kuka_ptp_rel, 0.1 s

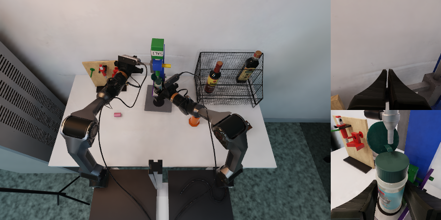R joints 33 109 -61 -11 -24 7, 433 20 182, 72 59 -36, 64 -77 0, 38. L joints -14 104 -71 21 -21 -21, 531 140 284, 93 -32 -17, -33 -94 -1, 0. Camera -110 0 965, 46 -2 -89, 0 -100 2

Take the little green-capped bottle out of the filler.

R: PTP_REL {A1 0.02, A2 -0.02, A3 0.02, A4 0.09, A5 0.05, A6 -0.16}
R: GRIP(21.2)
